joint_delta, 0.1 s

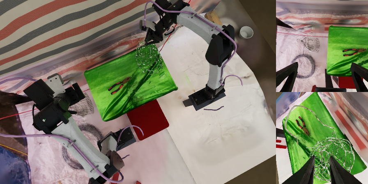R joints 15 119 104 -62 -40 -36, 403 -89 602, -1 67 -74, 83 -41 -38, 24. L joints 13 75 90 -78 5 12, 277 361 735, 46 2 -89, 1 -100 -1, 90. Camera 51 138 1387, 15 -8 -99, -44 -90 0

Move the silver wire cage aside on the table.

R505503496498498504476
